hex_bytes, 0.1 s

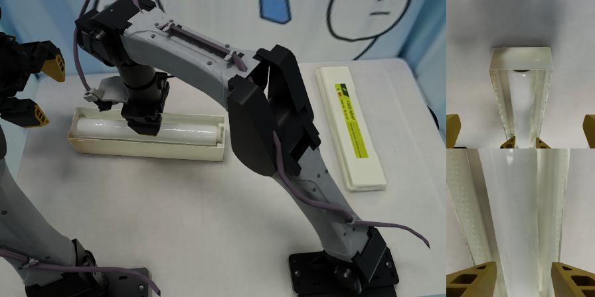R -119 554 345, 2 100 1, 10 -1 99, 41. L -303 498 350, 26 96 -4, 6 2 100, 93. Camera 637, 4 89 45, 100 -4 0

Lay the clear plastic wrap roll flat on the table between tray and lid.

8277F880580E8017D690B800800800800800800015
